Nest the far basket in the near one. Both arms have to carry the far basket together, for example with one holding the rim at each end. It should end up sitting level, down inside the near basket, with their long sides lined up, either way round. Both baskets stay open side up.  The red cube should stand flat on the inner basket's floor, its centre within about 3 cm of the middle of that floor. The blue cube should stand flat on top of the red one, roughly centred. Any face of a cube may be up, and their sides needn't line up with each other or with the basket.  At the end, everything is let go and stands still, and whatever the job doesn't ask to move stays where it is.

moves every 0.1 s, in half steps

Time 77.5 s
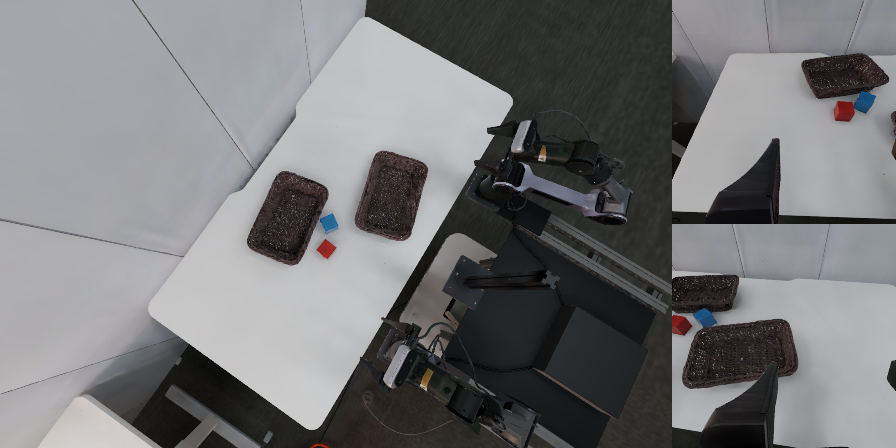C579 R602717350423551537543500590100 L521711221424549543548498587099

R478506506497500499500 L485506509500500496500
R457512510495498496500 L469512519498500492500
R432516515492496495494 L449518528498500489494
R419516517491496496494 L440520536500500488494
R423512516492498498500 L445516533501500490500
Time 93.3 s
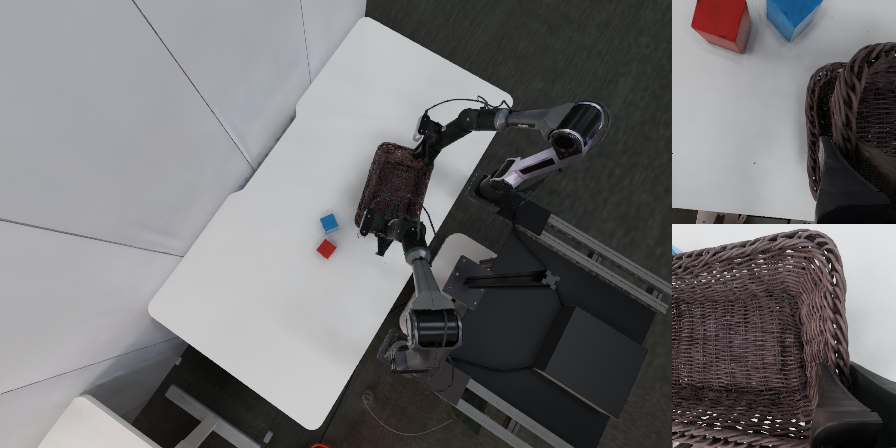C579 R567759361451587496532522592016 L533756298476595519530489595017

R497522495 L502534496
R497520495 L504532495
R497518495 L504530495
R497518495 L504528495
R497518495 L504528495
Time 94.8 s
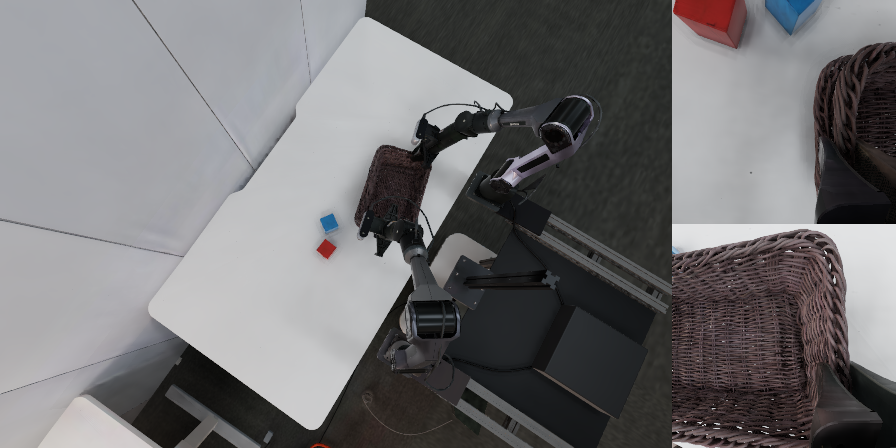C579 R567765361451587496531521592016 L533762299476595520529488595017

R498502492 L503508493
R498502492 L503508493
R498502492 L502508492
R498502492 L503508493
R498502492 L501508495
R498502492 L501508495
R498502492 L500508493
R498502492 L502508492
R498502492496498498525 L501506495497498499524
R498502492497498499525 L501506495497500499524
R498502492497498499519 L501506495496500500518
R500502496 L502500496
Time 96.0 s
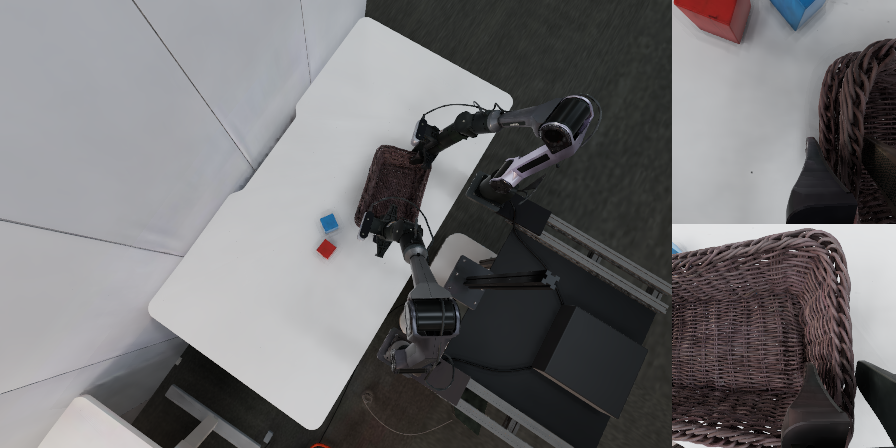C579 R567765361451587496530521593039 L534764298476595518527489596040

L501496497
L500494500
L500492500
R501484502 L498466497
R503466505 L499438494
R504442514 L486404488500508500500
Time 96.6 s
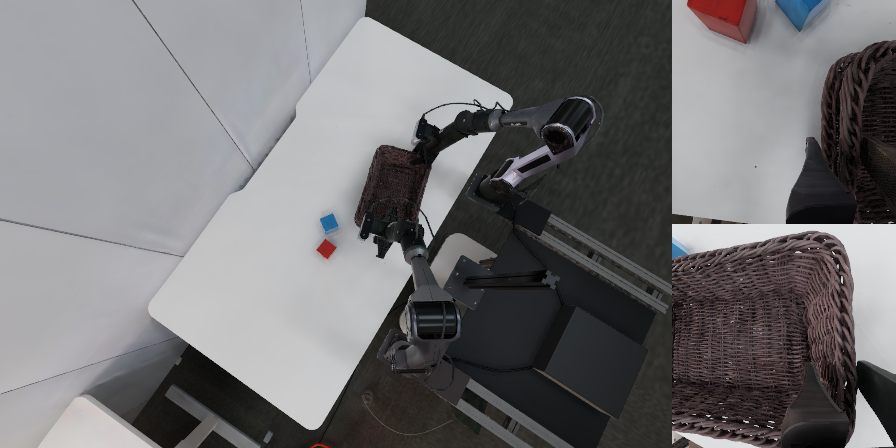C579 R567763360451587494529523593040 L534762297476596516526490596040

R505426520 L473384486500514500500
R508426521503498498500 L448412480497518502509
R511434519505494497500 L426450475495520503509
R513442518507492496500 L422478475495522503505
R517446520508492498500 L421494478495524503514
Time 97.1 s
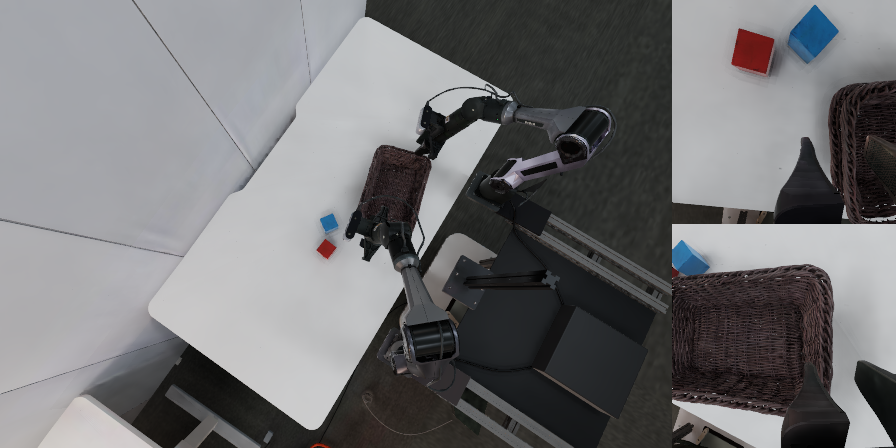C579 R568749363453588493525521595040 L522749292477596515535494593053

R520446521508490498500 L422504479495526503513
R521448523508490498500 L426510482495526503506
R529456525510488497500 L424518483495526503514
R537462527511488498500 L422524484494526501513
R543468528511486498500 L423522486496526500506
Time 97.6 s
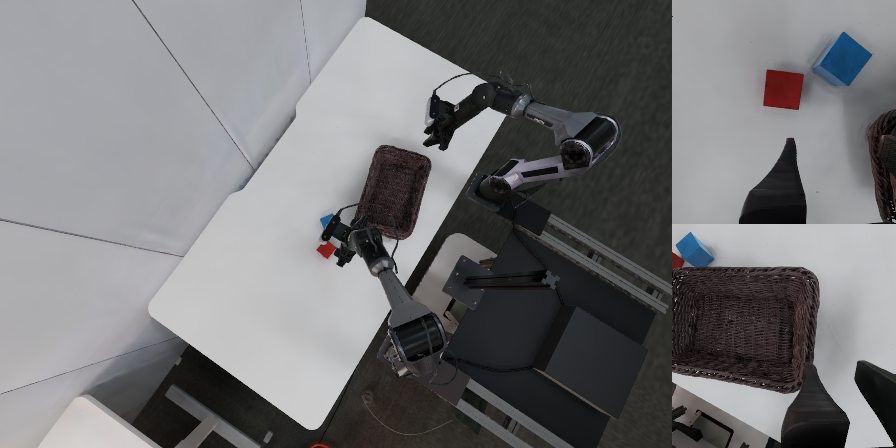C579 R573741368455589493518517597040 L507754286480597512548500588074

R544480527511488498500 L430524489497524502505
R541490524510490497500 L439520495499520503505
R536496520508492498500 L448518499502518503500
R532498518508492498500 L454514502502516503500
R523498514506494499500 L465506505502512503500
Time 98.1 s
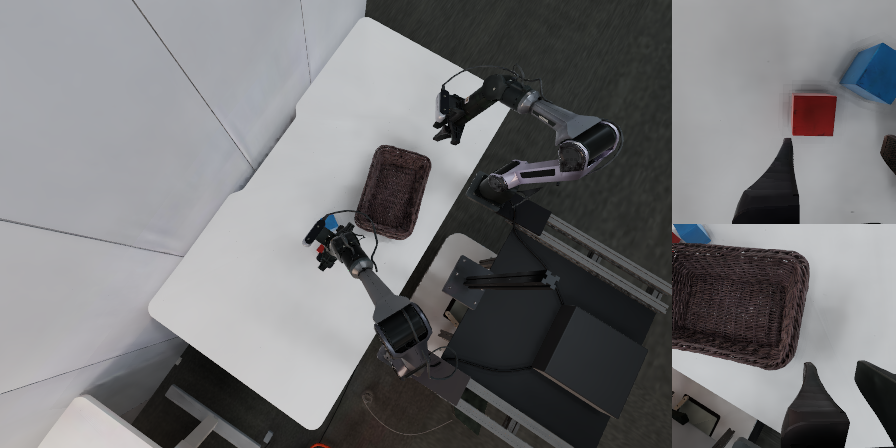C579 R580739372456590493511513598040 L496761283482598510556502583079

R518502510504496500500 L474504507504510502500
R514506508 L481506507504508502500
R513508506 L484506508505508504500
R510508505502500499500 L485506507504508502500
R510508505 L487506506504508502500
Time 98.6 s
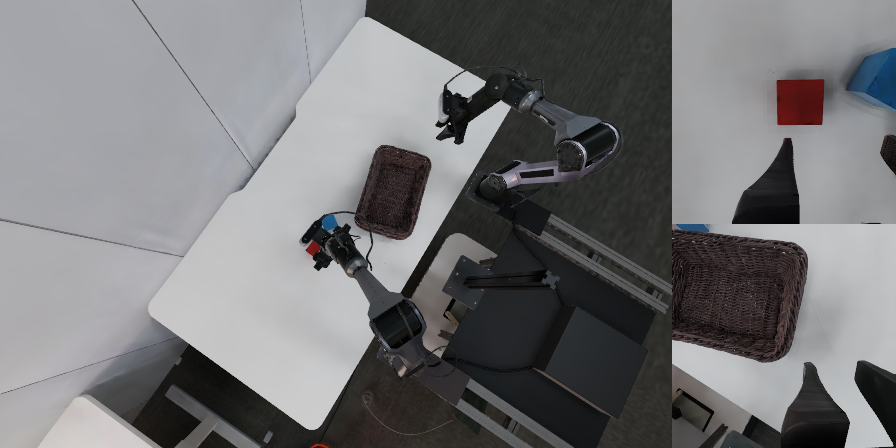C579 R582740373457590493508512599040 L494764283482598511559502581079

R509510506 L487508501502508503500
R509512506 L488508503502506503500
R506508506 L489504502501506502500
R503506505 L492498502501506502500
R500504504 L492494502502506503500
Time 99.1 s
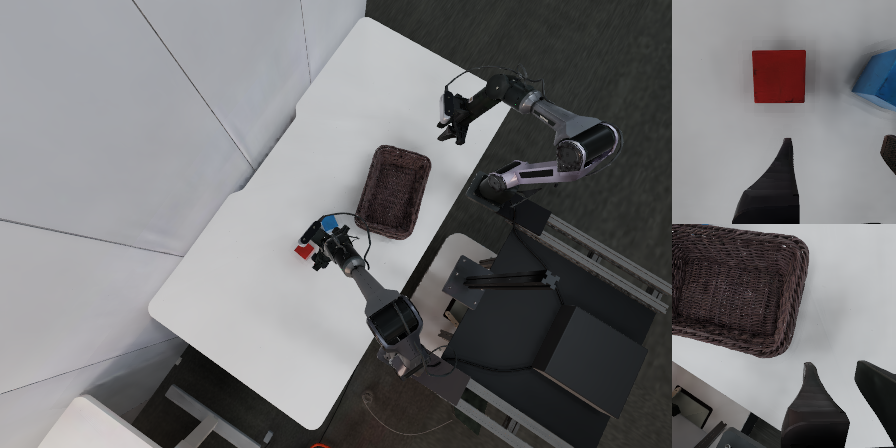C579 R583741373457590493507512599040 L493766283482598511559502580079

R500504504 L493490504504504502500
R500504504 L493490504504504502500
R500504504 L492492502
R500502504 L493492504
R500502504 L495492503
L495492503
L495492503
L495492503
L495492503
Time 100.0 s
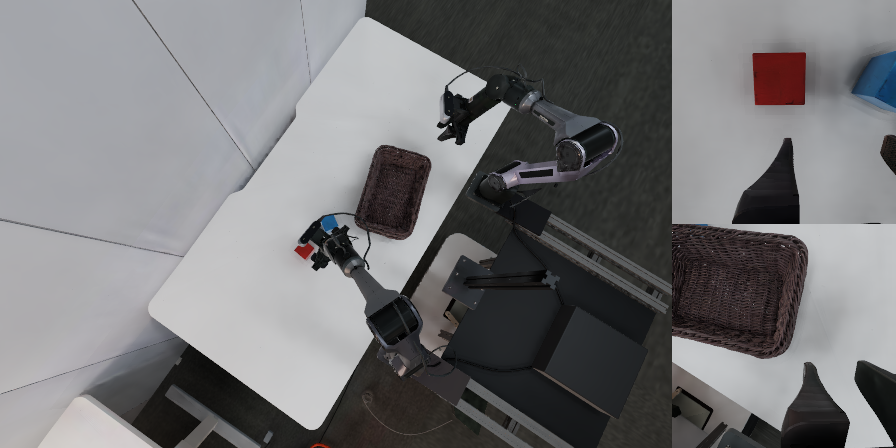C579 R583742373457590493508512599040 L493766283482598511560502580079

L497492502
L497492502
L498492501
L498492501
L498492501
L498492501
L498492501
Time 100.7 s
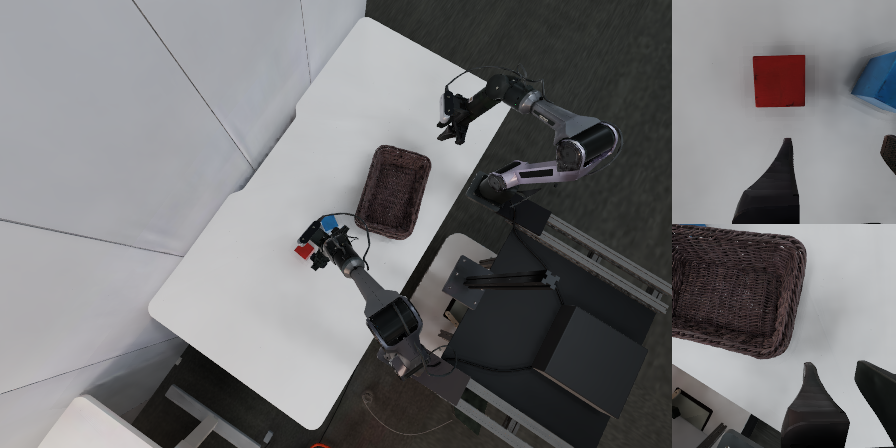C579 R583742373457590493508512599040 L492766283482598512561502579079

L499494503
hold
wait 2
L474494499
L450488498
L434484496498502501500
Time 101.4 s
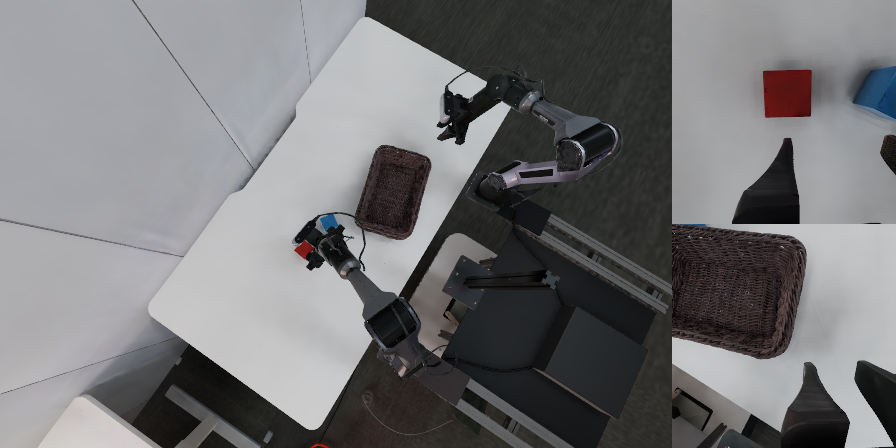C579 R583742373457590493508512599040 L487764284480597514561501579079

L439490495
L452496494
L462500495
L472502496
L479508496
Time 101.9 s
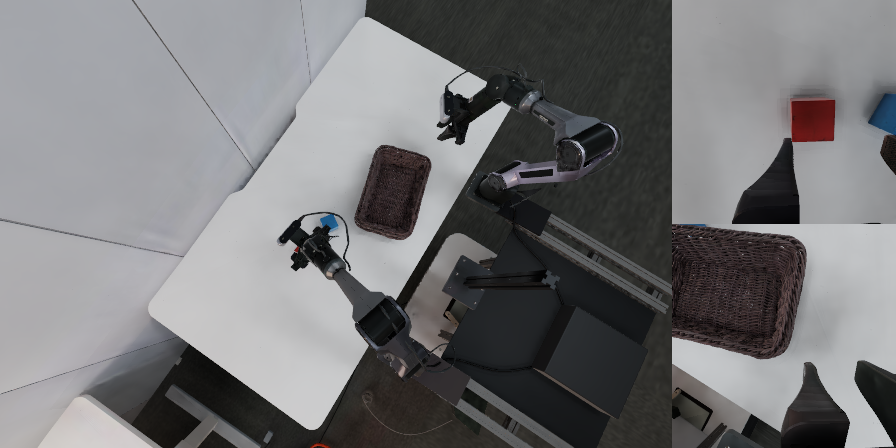C579 R583742373457590493508512599040 L477762283480597514561501579079

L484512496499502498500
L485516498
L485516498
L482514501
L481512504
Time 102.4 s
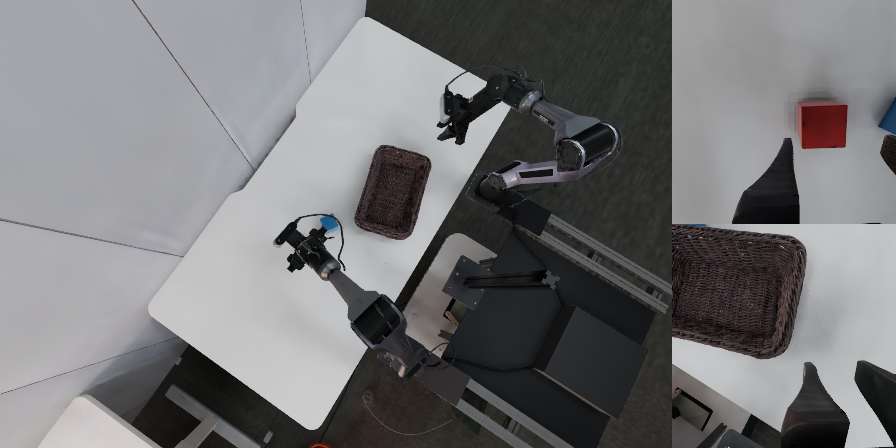C579 R583742373457590493508512599040 L475764282481597513562501578079

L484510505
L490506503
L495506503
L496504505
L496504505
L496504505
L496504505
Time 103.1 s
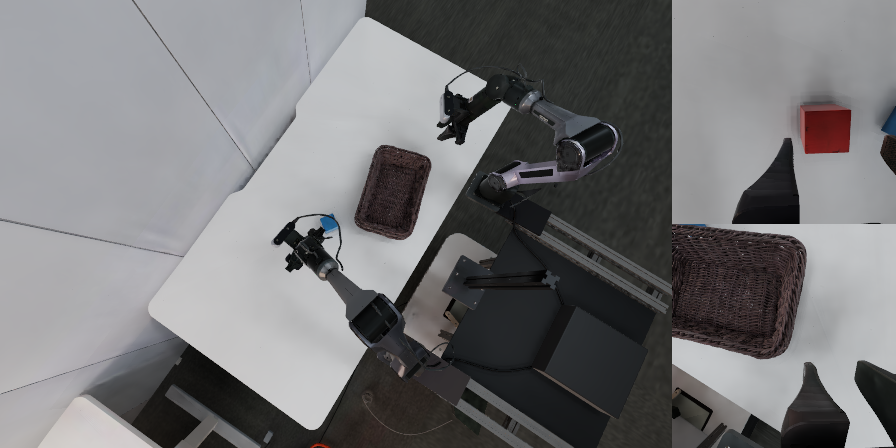C579 R583742373457590493508512599040 L474764282481597513562501578079

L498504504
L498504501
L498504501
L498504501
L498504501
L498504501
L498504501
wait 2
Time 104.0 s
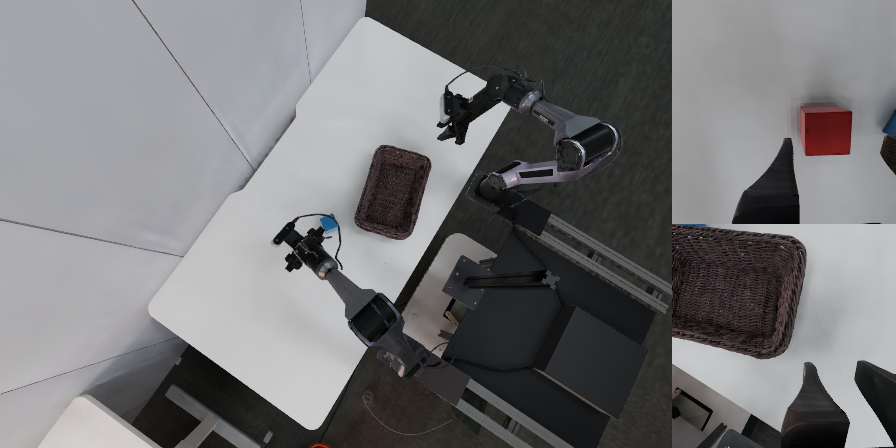C579 R583742373457590493508512599040 L473765282481597513562501578079

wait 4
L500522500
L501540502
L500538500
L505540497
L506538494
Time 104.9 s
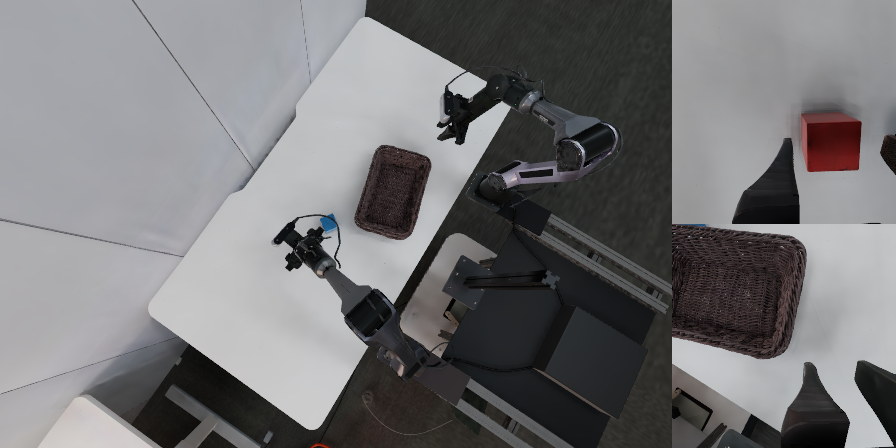C579 R583742373457590493508512599040 L473771283481597514562501578079

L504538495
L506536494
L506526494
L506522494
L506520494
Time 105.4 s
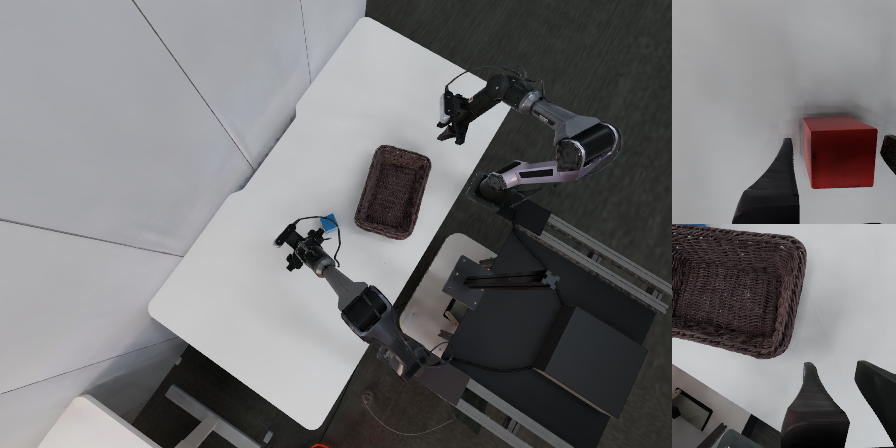C579 R583742373457590493508512599040 L473776283481597514562501578079

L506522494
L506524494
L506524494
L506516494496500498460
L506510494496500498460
